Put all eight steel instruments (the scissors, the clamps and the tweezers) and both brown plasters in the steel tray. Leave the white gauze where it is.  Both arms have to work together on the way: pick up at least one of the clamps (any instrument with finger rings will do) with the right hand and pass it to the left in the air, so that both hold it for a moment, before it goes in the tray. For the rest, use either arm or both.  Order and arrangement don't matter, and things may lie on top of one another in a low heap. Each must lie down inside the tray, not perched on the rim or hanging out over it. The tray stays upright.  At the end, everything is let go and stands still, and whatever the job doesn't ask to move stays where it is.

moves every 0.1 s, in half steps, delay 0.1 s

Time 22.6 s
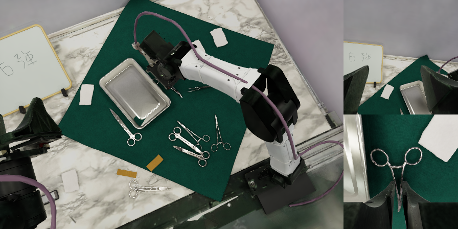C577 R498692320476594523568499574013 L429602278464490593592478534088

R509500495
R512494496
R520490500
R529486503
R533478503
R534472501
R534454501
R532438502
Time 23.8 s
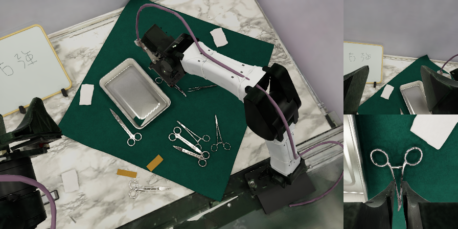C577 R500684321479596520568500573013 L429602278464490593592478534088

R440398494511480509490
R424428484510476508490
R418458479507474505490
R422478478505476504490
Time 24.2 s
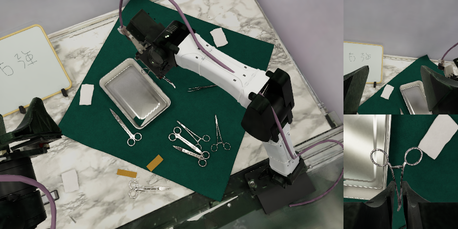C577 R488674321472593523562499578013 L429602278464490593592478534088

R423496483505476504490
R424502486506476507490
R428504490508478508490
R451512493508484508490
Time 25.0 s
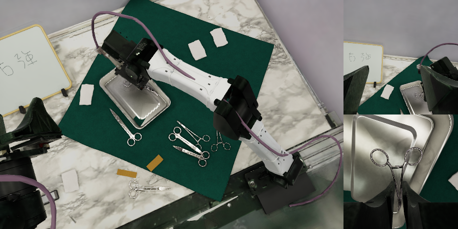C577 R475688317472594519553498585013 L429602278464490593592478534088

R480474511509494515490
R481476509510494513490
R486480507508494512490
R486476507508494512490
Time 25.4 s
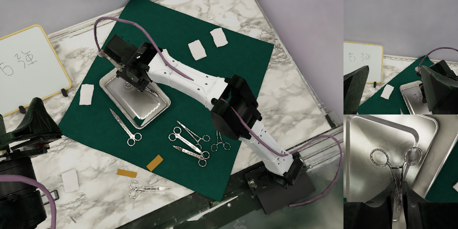C577 R475691317471594520553498585013 L429602278464490593592478534088

R486476507508494512490
R486476507508494512490
R486476507508494512490
R486474507507494509490
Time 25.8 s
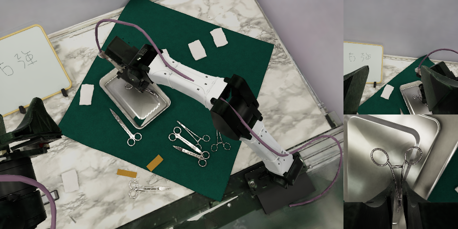C577 R475692317470593521553498585013 L429602278464490593592478534088

R486474507507494509490
R486474507507494509490
R486474507507494509490
R486474507507494509490
R486474507507494509490
R489476506505494509490
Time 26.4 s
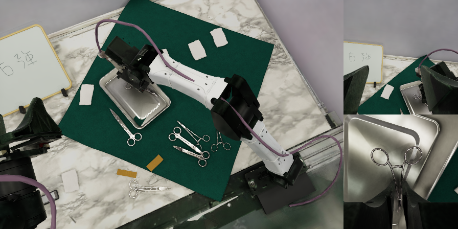C577 R474692318469593521552498585013 L429602278464490593592478534088

R490476502504496506490
R493476501502496505490
R496476500502498505490
R496476500502498505490
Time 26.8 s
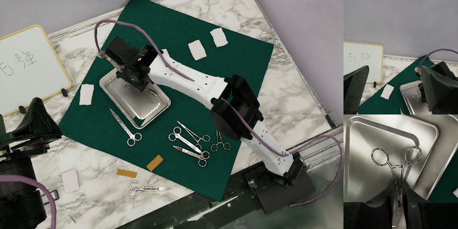C577 R474692318468592522551497586013 L429602278464490593592478534088

R496478500
R496478500
R496478500
R497480501
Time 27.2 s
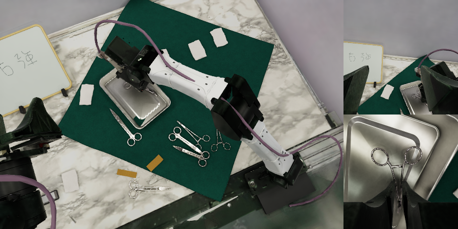C577 R473691318467592522551498586013 L429602278464490593592478534088

R497482501
R500488500
hold
R501504498
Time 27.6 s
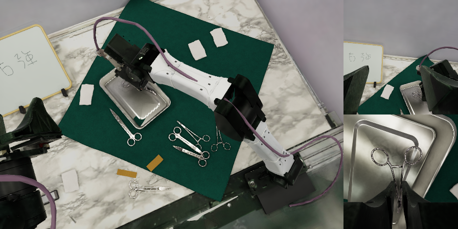C577 R473688318465591523551498586013 L429602278464490593592478534088

R501508498
R500506500
R500506500
R500506500
R500506500
R500506500
R500502500498500499514
R500500500498500499513
R500482500498500499512
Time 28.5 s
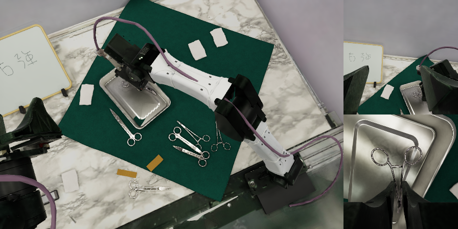C577 R473688318465591523551498586024 L429602278464490593592478534088

R500464500
R509434499
R518416499
R552432494497490492500
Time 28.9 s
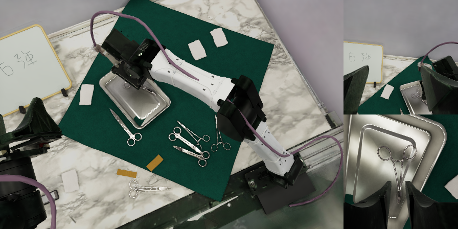C577 R472681319464590523551498586025 L429602278464490593592478534088

R583446493496480488500
R594462492495474485500
R605474498495468485500
R603486502495464485500
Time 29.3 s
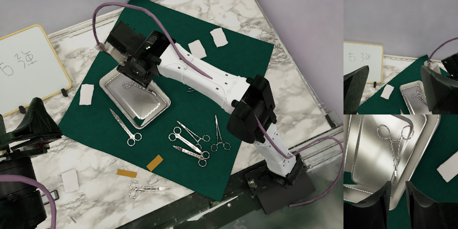C577 R482674318466592519542497591025 L429602278464490593592478534088

R590500496495466485500
R589504494495462485500
R590502492495460485500
R584500492495462487500
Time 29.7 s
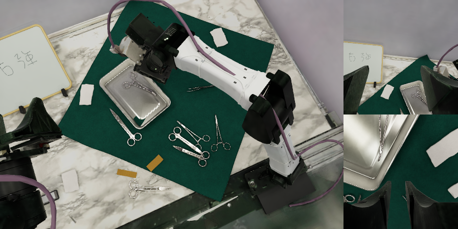C577 R495674318471595512527496596025 L429602278464490593592478534088

R591498495495462487500
R596498494495460487500
R589502489495462487500
R593504489493460486500
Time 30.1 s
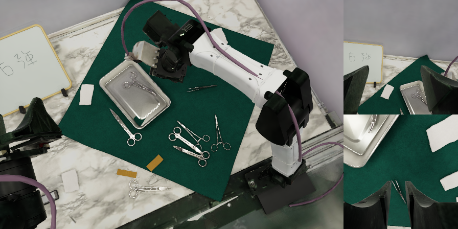C577 R508674319475597507511495599025 L429602278464490593592478534088

R593506489493458486500
R586508486493462486500
R583516487492468488500
R571522486491472490500
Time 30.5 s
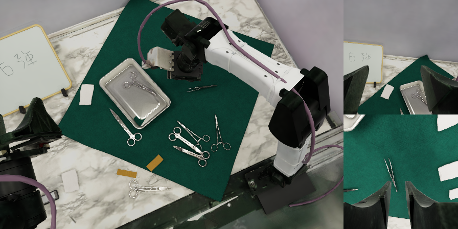C577 R520675319479598503495496600025 L429602278464490593592478534088

R563526485491476490500
R554524490492480492500
R541518491493484495500
R529516493496488498500
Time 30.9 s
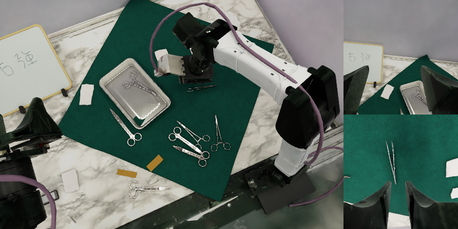C577 R528679318484599498485499599025 L429602278464490593592478534088

R519516495498492499500
R514518493
R513520495
R513522495
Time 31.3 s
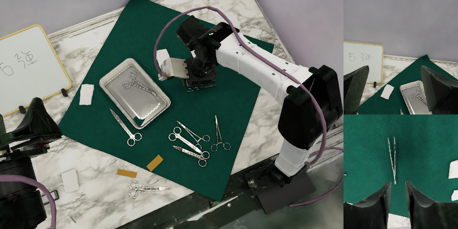C577 R529681318484599498482499598025 L429602278464490593592478534088

R515522495
R514516497
R512512496
R512506496
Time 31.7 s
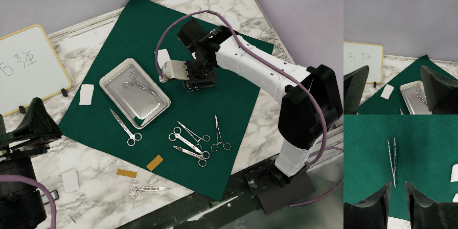C577 R529683319484599499481498598025 L429602278464490593592478534088

R511506494
R515506491494500498500
R515506491494500498500
R513506490494500498500
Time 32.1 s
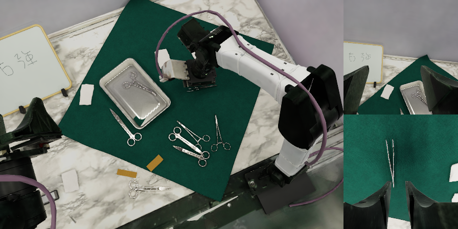C577 R530683319484599499481498598025 L429602278464490593592478534088

R508502492
R502500494
R500500496
R500500496
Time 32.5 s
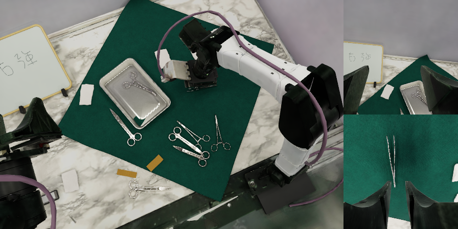C577 R530684319484599498481499598025 L429602278464490593592478534088

R502500496
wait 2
R501514492
R500528489
R498536488500498500500
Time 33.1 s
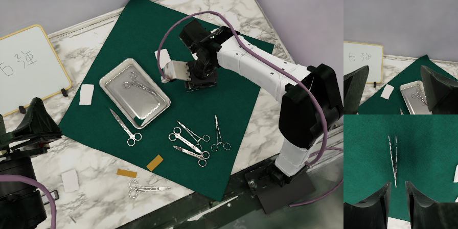C577 R532685317485599496481501598025 L429602278464490593592478534088

R493530497
R486524507505498504500
R483520510507498505500
R481522509505498504500
